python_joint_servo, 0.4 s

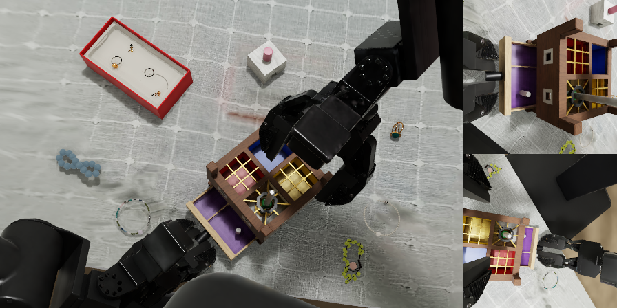R joints -114 -23 140 -100 -40 -14 47, 313 -25 178, -40 27 -87, 56 83 0, 77. L joints 102 128 29 -129 67 -10 48, 225 103 35, 47 -42 -78, -67 -74 0, 15. Camera 154 39 867, 26 4 -97, 14 -99 0
right.servo_j([-1.985, -0.402, 2.437, -1.748, -0.702, -0.250, 0.825])
right.gripper.move(0.077)
left.servo_j([1.787, 2.236, 0.511, -2.246, 1.165, -0.182, 0.834])
left.gripper.move(0.015)

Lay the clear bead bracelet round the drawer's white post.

right.servo_j([-1.969, -0.629, 2.566, -1.760, -0.644, -0.306, 0.764])
left.servo_j([1.798, 2.120, 0.395, -2.269, 1.015, -0.213, 0.818])
left.gripper.move(0.000)
